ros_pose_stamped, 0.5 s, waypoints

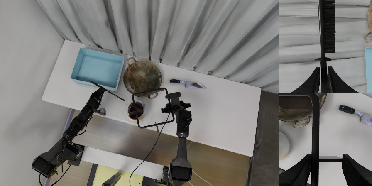R 393 -215 232, 41 19 -89, 43 -90 0, 46. L 357 183 329, 96 -30 -2, -2 3 -100, 11. Camera 77 -96 1484, 26 7 -96, 24 -97 0
right_pose: {position: {x: 0.3932, y: -0.2146, z: 0.2322}, orientation: {x: -0.948, y: -0.216, z: -0.229, w: 0.050}}
right_gripper: {position: 0.0461}
left_pose: {position: {x: 0.3572, y: 0.1835, z: 0.3290}, orientation: {x: -0.418, y: 0.580, z: -0.558, w: 0.421}}
left_gripper: {position: 0.0107}

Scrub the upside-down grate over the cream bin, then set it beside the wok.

right_pose: {position: {x: 0.3976, y: -0.1755, z: 0.2587}, orientation: {x: -0.935, y: -0.218, z: -0.269, w: 0.068}}
right_gripper: {position: 0.0000}
left_pose: {position: {x: 0.3494, y: 0.1319, z: 0.3222}, orientation: {x: -0.376, y: 0.602, z: -0.590, w: 0.383}}
left_gripper: {position: 0.0000}
